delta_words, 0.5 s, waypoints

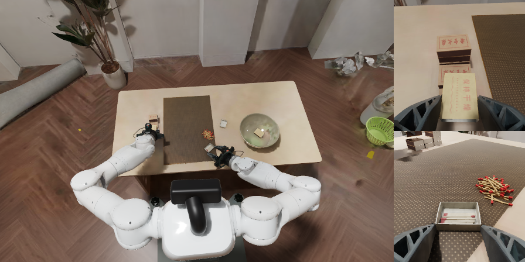R 80 1254 574, -63 47 62, 70 0 71, 49. L -262 1207 675, 0 67 74, 100 0 0, 37. Camera 1262, 0 87 49, 100 1 0

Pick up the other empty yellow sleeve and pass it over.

R right 0 open 14 L right 11 up 10 cw 3 close 3
